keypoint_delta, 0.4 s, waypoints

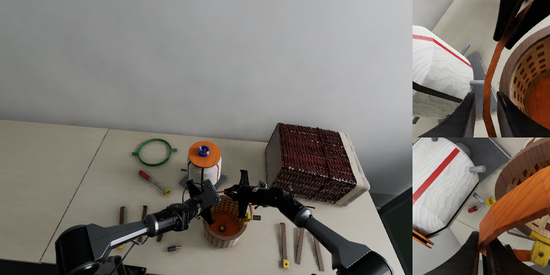R 107 754 390, -63 66 41, -9 46 -88, 6. L 35 765 379, 45 64 63, 51 40 -77, 19. Camera 962, 2 75 66, 100 -3 0

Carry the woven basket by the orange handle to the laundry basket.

R500500500499502495500497505 L482474475501502497497498504
